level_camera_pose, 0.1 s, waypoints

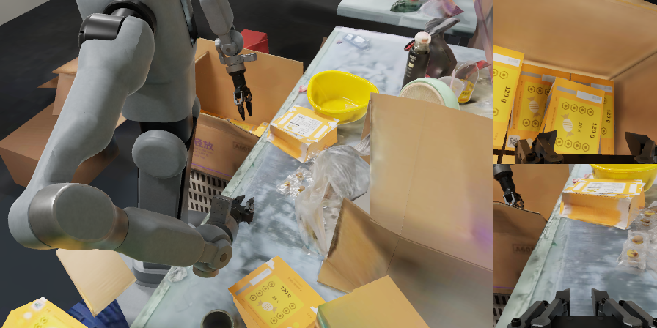R -5 869 801, 30 41 86, 94 0 -33, 22. L -7 1044 1407, 22 86 -47, -36 -38 -85, 75. Camera 909, -1 68 73, 100 1 0
R499717450530541586594500467022 L498761602522586453464462415075

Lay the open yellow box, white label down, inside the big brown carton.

done
